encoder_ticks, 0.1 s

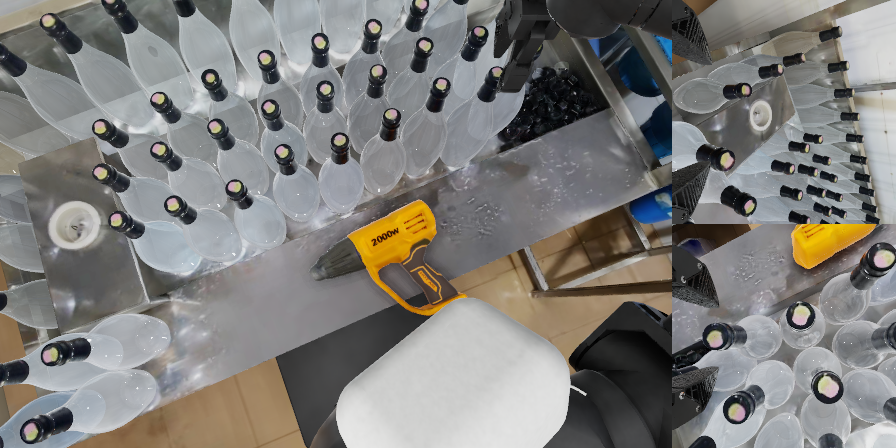R joints 37 -136 -45 -98 -47 59 78, 453 -322 224, -10 0 -100, 92 -39 -9, 60. L joints 45 55 99 -117 24 65 -94, 272 554 325, 72 -39 -58, -48 -88 0, 92. Camera 201 48 845, 18 -7 -98, -35 -93 0
2465,501,1537,935,1516,2718,2934,60,2556,2675,3178,719,2324,2792,983,92

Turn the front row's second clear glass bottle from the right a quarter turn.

2479,510,1533,922,1507,2725,2911,60,2556,2675,3178,719,2324,2792,983,92
